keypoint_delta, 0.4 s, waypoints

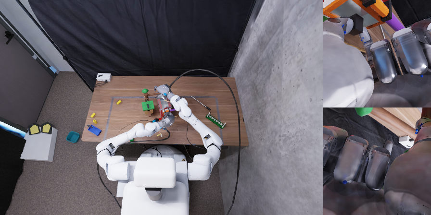R -63 1170 723, -33 92 23, 12 28 -95, 46, tips -62 -134 235, -58 -191 236, -28 -145 135, -6 -146 132, 13 -153 122. L 26 1287 589, -15 39 91, 98 -9 20, 11, tips -65 157 213, -66 177 215, -37 152 123, -16 154 122, 3 162 113. Camera 1455, -2 89 46, 100 2 0

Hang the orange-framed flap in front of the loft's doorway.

R500499500500498505501501497t500500500i500500500 L500500500493500499508498502t500500500i500500500r500500500
